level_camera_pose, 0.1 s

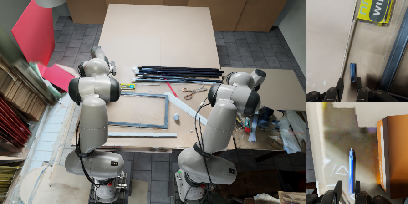R 710 1145 665, 10 100 -1, 98 -10 -15, 25. L -342 1120 822, 0 100 -1, 22 -1 -97, 25. Camera 1169, 2 87 50, 100 -3 0
R678786416510600499598490485025 L415780455500600499522499403025

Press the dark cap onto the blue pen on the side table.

R678790418510600499598490485025 L415783455499600499523500403025
